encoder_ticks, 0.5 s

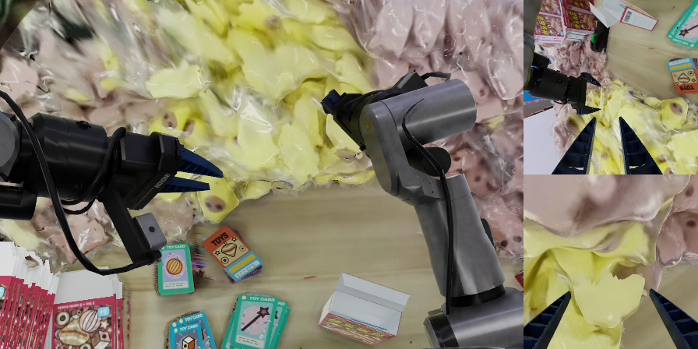R joints -45 -14 5 -76 167 -81 152, 552 -157 152, 46 7 -89, -63 -68 -38, 99. L joints -67 75 -66 -101 -46 -43 60, 405 75 308, 9 -78 -62, -18 60 -78, 29. Camera 137 14 906, 41 -2 -91, -4 -100 0
1537,1885,2100,1188,3948,1130,3775,99,1290,2896,1296,896,1523,1562,2729,29

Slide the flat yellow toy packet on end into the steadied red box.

1533,1891,2103,1214,3951,1151,3774,99,1290,2896,1296,896,1523,1562,2729,28
